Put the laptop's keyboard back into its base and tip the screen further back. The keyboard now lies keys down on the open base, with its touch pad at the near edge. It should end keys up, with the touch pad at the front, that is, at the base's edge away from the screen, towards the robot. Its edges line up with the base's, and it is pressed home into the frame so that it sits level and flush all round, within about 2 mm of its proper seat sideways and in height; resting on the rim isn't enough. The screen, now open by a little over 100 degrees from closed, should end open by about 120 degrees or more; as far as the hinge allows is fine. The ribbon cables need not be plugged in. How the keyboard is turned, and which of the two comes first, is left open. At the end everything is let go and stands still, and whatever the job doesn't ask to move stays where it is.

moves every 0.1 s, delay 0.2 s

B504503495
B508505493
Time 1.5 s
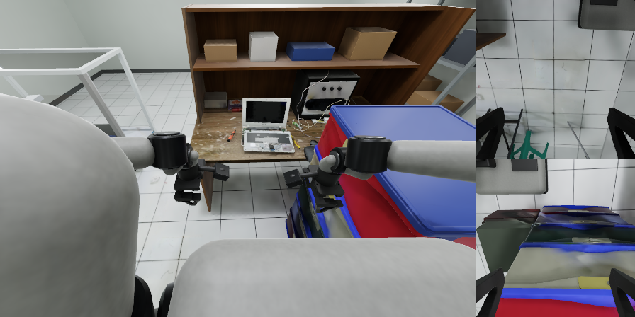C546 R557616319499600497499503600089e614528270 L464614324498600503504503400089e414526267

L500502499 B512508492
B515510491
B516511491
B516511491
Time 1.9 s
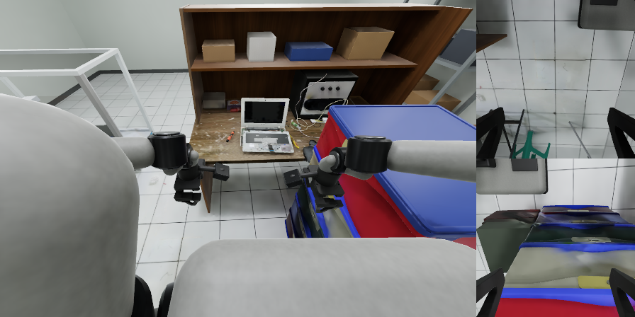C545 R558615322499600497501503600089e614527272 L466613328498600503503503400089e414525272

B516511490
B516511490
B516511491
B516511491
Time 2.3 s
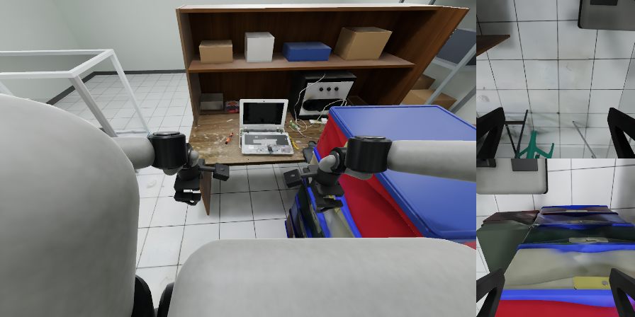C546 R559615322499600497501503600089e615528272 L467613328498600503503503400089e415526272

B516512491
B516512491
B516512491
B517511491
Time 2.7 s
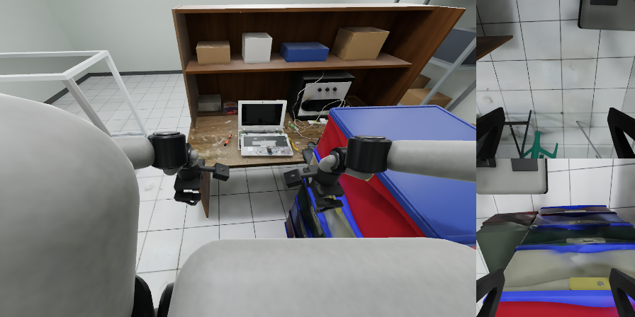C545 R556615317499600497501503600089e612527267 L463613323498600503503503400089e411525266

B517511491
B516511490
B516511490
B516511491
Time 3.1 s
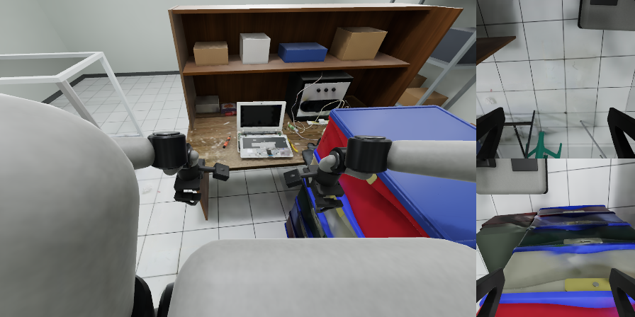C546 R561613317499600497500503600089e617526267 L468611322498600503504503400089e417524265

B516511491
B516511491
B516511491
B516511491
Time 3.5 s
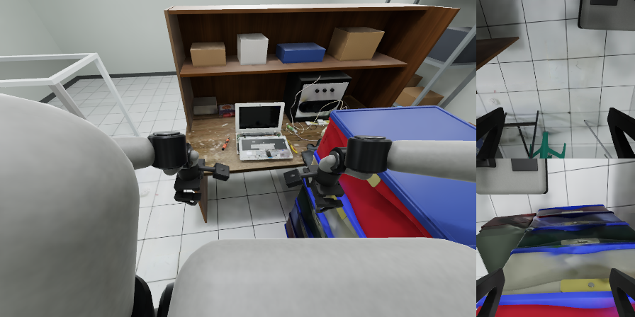C546 R555620319499600497501503600089e611532270 L463618326498600503503503400089e411530269

B516512491
B516512490
B516512491
B516511491
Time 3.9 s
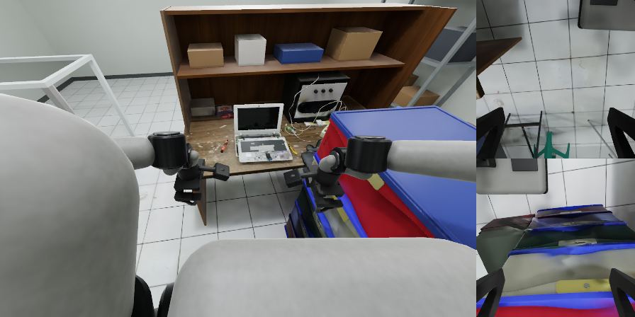C546 R558617319499600497501503600089e614530269 L465615326498600503503503400089e413528269

B516511491
B516511491
B516511490
B516511491
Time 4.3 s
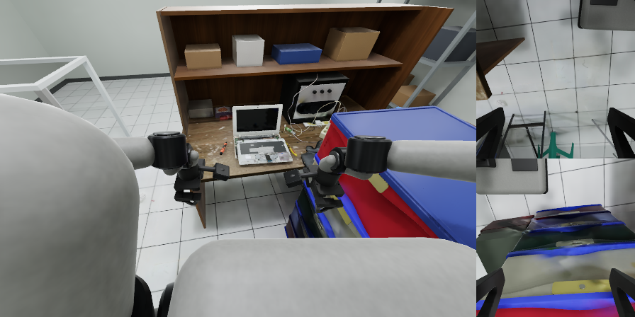C546 R558617319499600497501503600089e613529269 L465615325498600503503503400089e413527269

B516511491
B516512491
B516512491
B516512490
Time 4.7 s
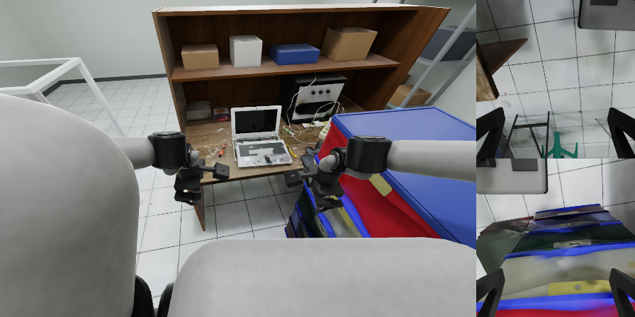C546 R563615318499600497500503600089e619527268 L470613323498600503504503400089e419525266

B516511490
B516511491
B516511491
B516511491
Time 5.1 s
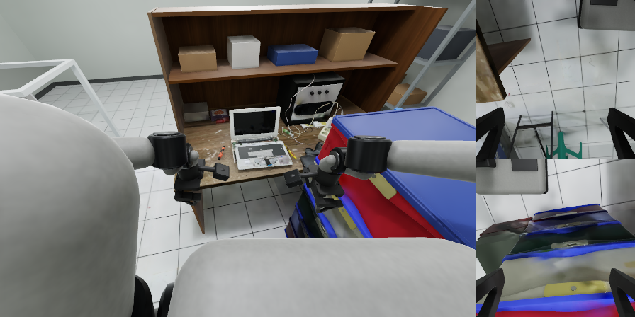C546 R555620322499600497500503600089e611532273 L462618328498600503504503400089e411530270

B516511491
B516511491
B516512491
B516512491
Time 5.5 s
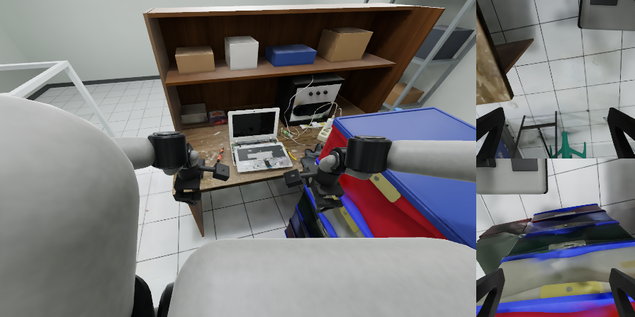C546 R558620318499600497500503600089e614532269 L465618324498600503503503400089e414530267

B516512490
B516511490
B516511491
B516511491
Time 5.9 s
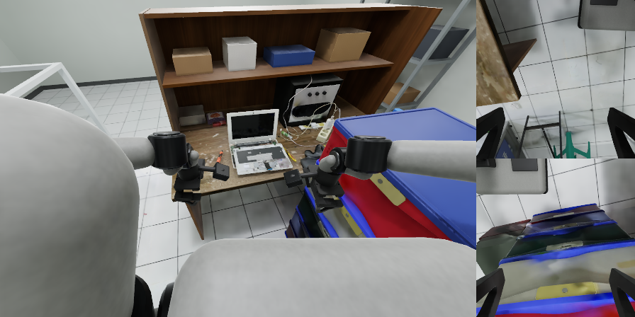C546 R558617319499600497500503600089e615529270 L465615325498600503504503400089e414527267

B516511491
B516512491
B516512491
B516512491
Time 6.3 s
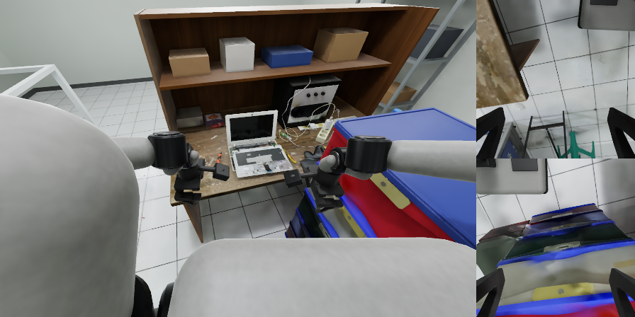C546 R559617321499600497500503600089e616529272 L467615327498600503503503400089e415527270

B516511491
B515511491
B515511490
B515511490
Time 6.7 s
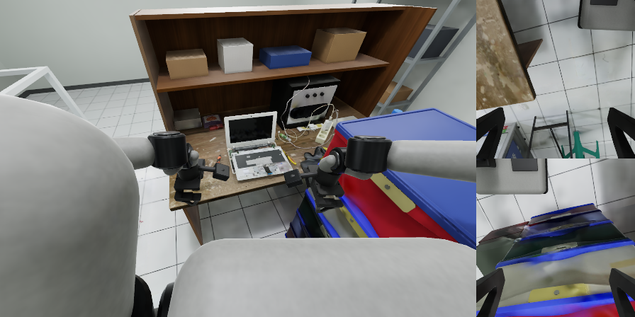C546 R554620319499600497500503600089e610532269 L461618324498600503504503400089e410530267

B516511490
B516512491
B516512491
B516512491
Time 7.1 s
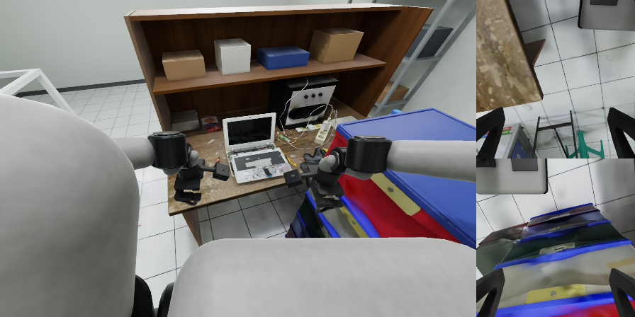C546 R555616317499600497502503600089e610528267 L462614324498600503502503400089e410526268

B516511491
B516511491
B516511491
B516511491
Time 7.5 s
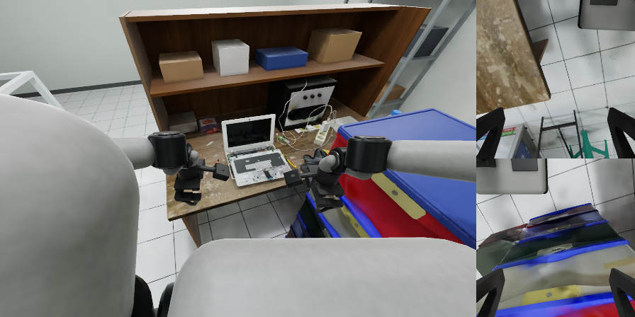C546 R559622321499600497500503600089e615534272 L466620327498600503504503400089e415532270

B516512491
B515512491
B515512491
B515511490
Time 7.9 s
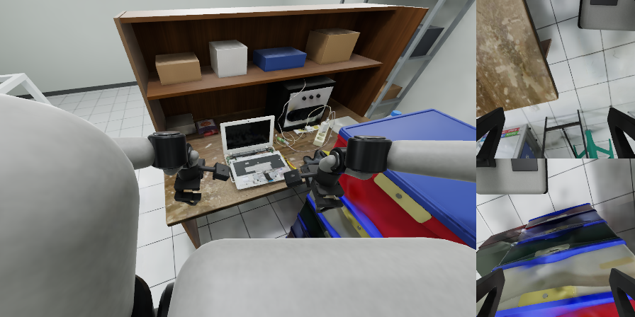C546 R555616318499600497500503600089e611528268 L462614324498600503503503400089e411526267

B516511491
B516511491
B516511490
B516512491
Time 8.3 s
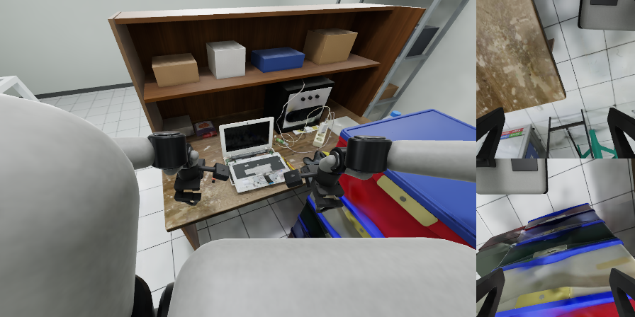C546 R562614320499600497500503600089e619527270 L469612325498600503504503400089e418525268

B516512491
B515512491
B516512491
B515511490
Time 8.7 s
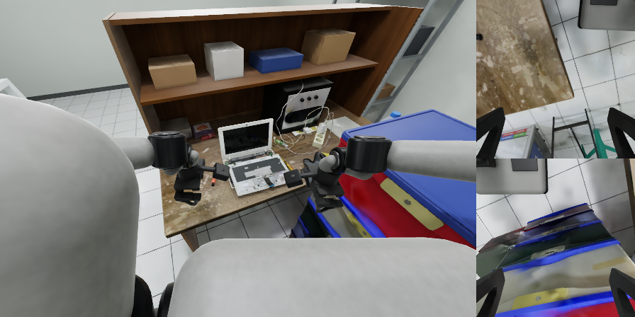C546 R561616324499600497501503600089e617529274 L468614330498600503503503400089e417527273

B516511491
B516511491
B516511491
B516512491
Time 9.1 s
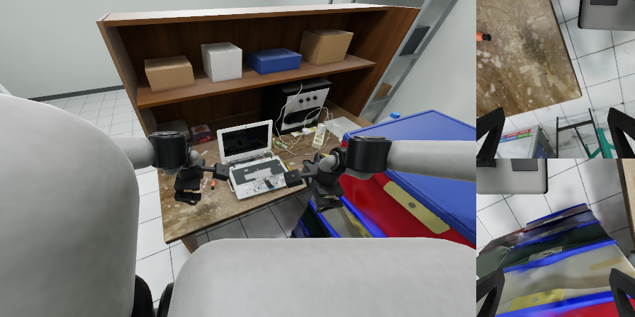C545 R557618315499600497501503600089e613530265 L465616321498600503503503400089e413528264

B515512490
B515512491
B515511491
B516511491
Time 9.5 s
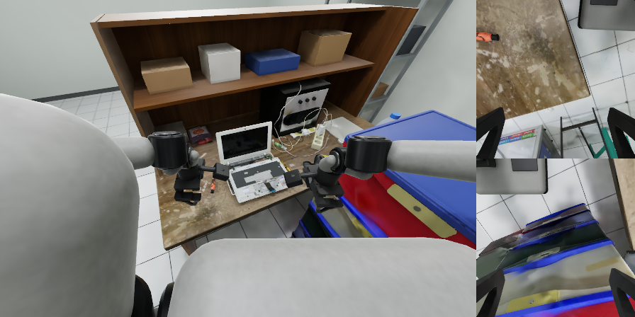C546 R560620321499600497501503600089e616532271 L467618327498600503503503400089e416530270

B516511491
B516512490
B516512491
B515512491
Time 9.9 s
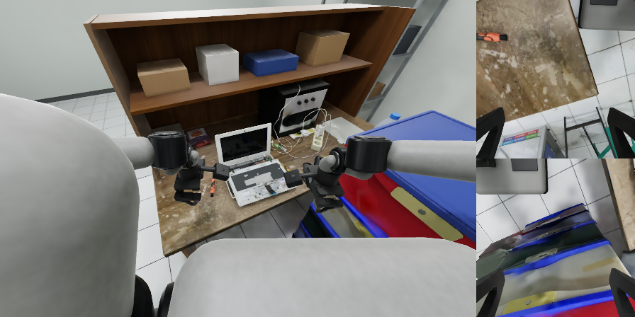C547 R559619318500600497499503600089e616531269 L466617323498600503505503400089e416529265

B515511491
B511509493
B507506496
hold
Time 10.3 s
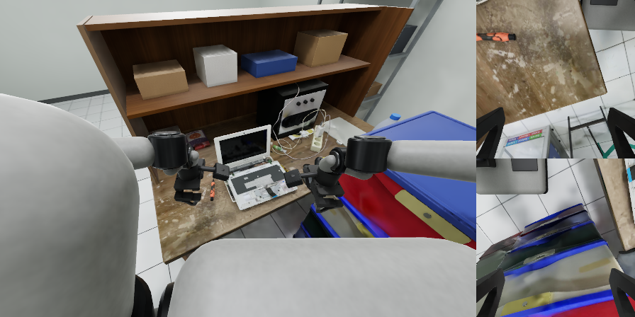C546 R559615319499600497500503600089e615528269 L466613324498600503504503400089e415526266

hold
hold
hold
R498503502503499501500 L502501506502497497494
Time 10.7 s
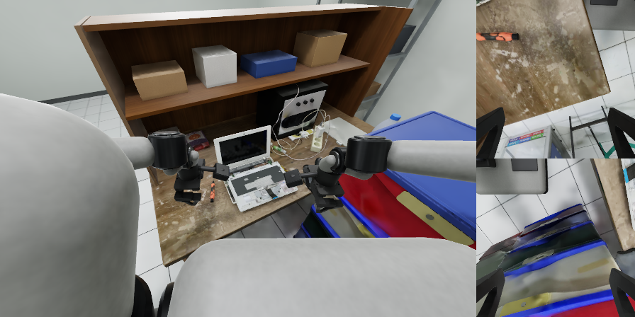C545 R556615319499600497501503600089e612528269 L464613326498600503503503400089e412526269

R497506504506498501500 L504501511505495495494
R495508504507498501500 L504503513506493494500
R496508502506498501500 L504505509504494494500
R495508503507498502500e497496501 L504504510504494494493e501499502
R495508503508498502500e497494502 L504504511504493494493e502498503
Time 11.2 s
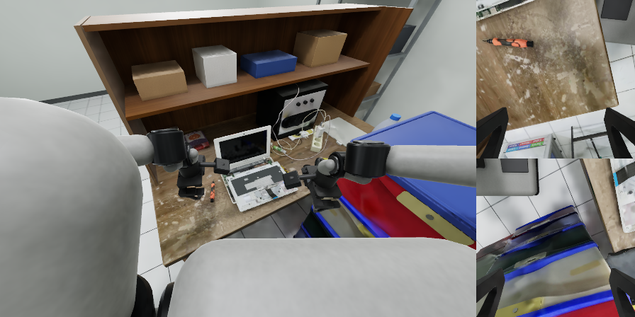C545 R555617321498600505499495600089e612529269 L466613331505599511510511401083e411528270

R497506507508499501500 L504500516506493494496
R495503510508498501500 L507499515506495494500
R496507506507498501500 L505502512505495494493
R495509504507498502500 L505505510504494494493
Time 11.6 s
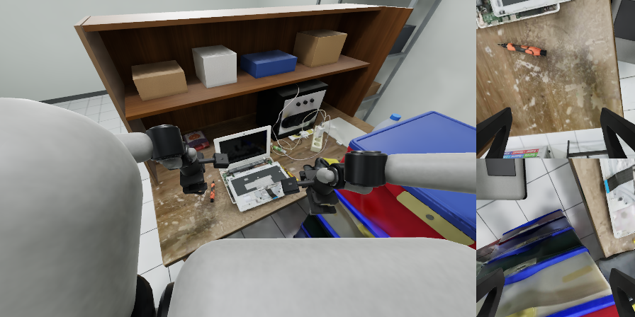C545 R554620323496599515497485599089e612529269 L467613337512597520521517404076e411529270

R494510502507498502500e497500503 L505503514506493493495
R496508503507498501500e496498504 L504504512505494494500e501501503
R496506506507498501500 L505505510504494494493e502500503
R494504510509497502500 L505501513505494494493
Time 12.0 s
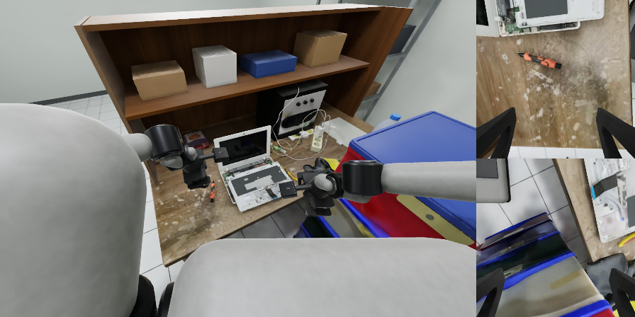C545 R552625322494597522496478597089e612530269 L469615342519594528531521407069e411532271

R495507506508498502500 L507498517507494493500
R496509502506498501500 L505502513505494494500
R495509503506498501500e497503505 L504506510504494494493
R494509504507498502500e496503506 L506503513505494494493
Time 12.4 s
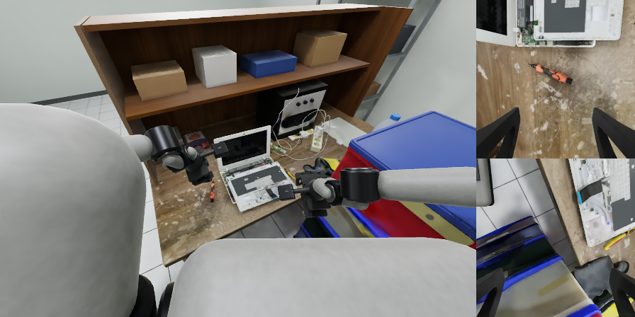C545 R551626326492594534493466594089e611532270 L471616347523590536540525412062e411533272

R494507505508498502500 L506503514505493493500
R495505506507498502500 L506503511505494494500
R495507504506498502500 L505503511505494494493
R495508503507498501500 L505503513505494493493
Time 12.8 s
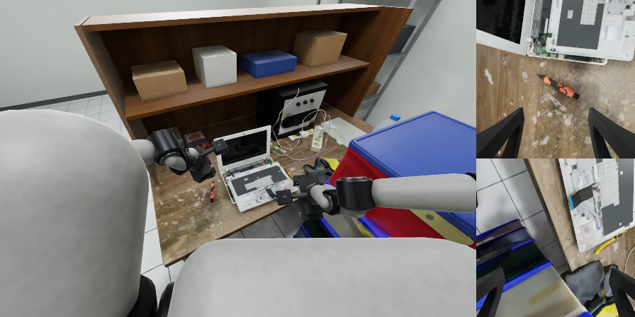C545 R549629328489590542492457590089e610534272 L473617352527585545550528418056e411538273

R494509503508497501500 L505503515505493493495
R494509502506498502500 L505503511505494494500
R495508503506498502500 L506503511505494494493
R494507504507498502500 L505503513505493493493
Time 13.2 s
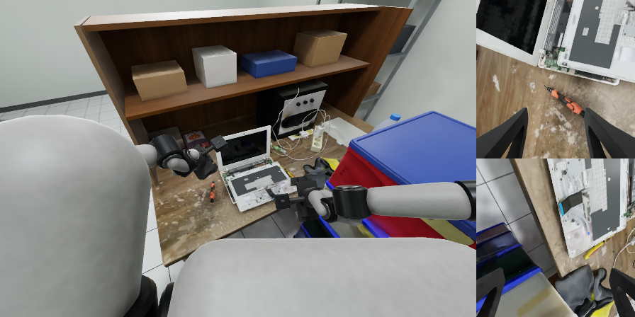C545 R548632329487585550490448585089e610538272 L474617358530579554559529425049e412542274

R494508504508498501500 L505503514505493493500
R494508503507498502500 L506503511504494494500
R494508503507498502500 L506503511505494494493
R495508503507498502500 L506502513506494493493
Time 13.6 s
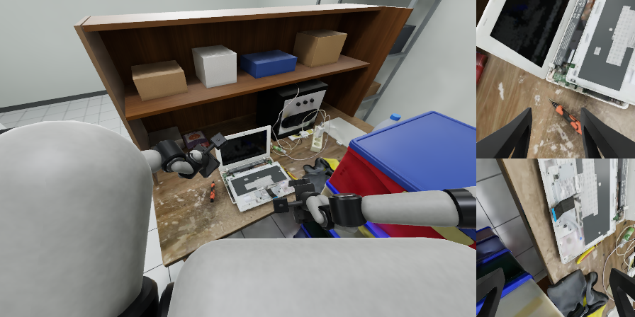C545 R546635331484580558489440579089e610543273 L476618363531572562568528432042e413548274

R493508503507497502500 L505503514505493493500
R494507503507498501500 L504503512504494494500
R494507504507498501500e500519495 L506502512505494493493
R493507504507498502500e501521492 L505502513506493493493e506527497
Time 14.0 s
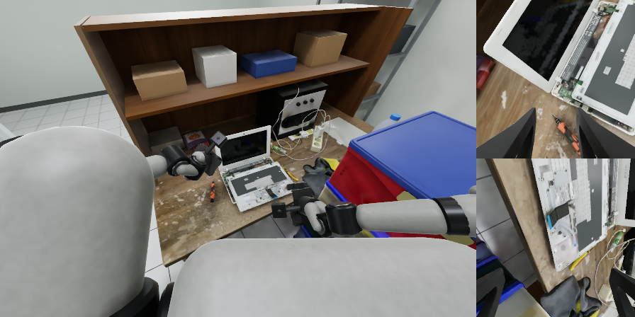C545 R544638332481574565488433573089e609548273 L478619369532564570576527440035e414554275

R496510502506498502500 L505504513505493493500e507531496
R497510499505498502500 L506506509504494494500
R497508502507499501500 L508504510504494494493
R493505505508498502500e499522491 L505503512505494494493
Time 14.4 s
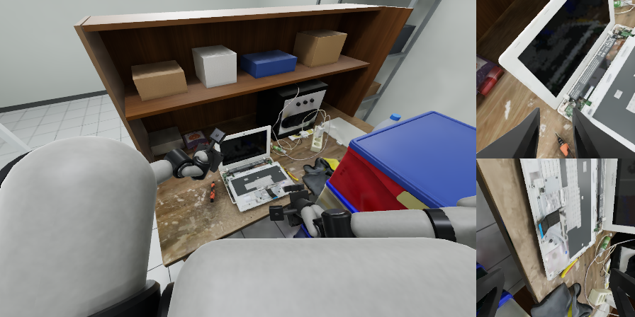C545 R543642334478567571487426566089e609555271 L480619374531556577583524450028e417563275

R493507505508498502500e499524488 L504500515507493493500e513530495
R496511499505499502500 L504502512506494494500e514532493
R495512497504498502500 L507507509504494494493
R494508502507498502500 L507506510504494493493
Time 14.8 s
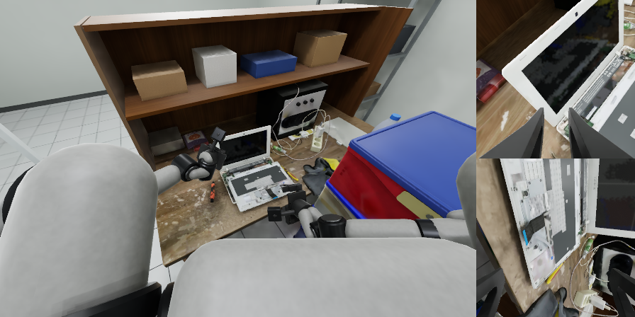C545 R541644336475558577487419557089e608562269 L480618381527546584589521460021e421573274

R493504506509498502500e497522488 L505503513505493493500
R494506504507498502500e498523484 L503501513506493494500e522531492
R495511497504498502500 L506503509505494494494e523529492
R495512495502498501500 L506505507503496494494
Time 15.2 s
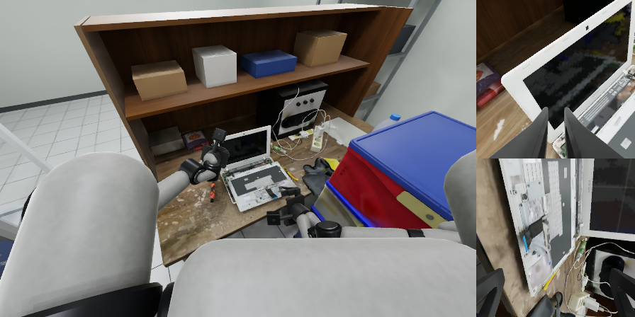C545 R540645340472547584487412545089e606569266 L482620386523538590594516469014e428583273

R496507500504499501500 L505503507503497495500
R495501505506499502500e496517487 L502500509504496496500e521520494
R496501505505499501500e497518484 L503500508503496497500e525523492
R496508496502499501500 L506504504502497496500
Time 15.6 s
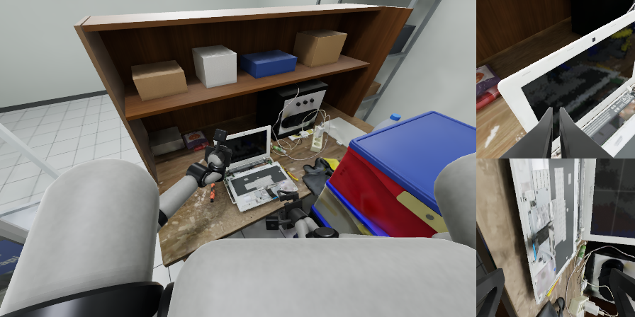C545 R539648340470542585488409540089e605574263 L483620389520531593596511476006e435590271

R494509493 L506503503502498496500
R496504499502499501500 L503503503502498497494
R498500503504499501500e497512486 L503501504502498498494e522515492
R498500503504499501500e497514483 L502500505502498498500e526518491
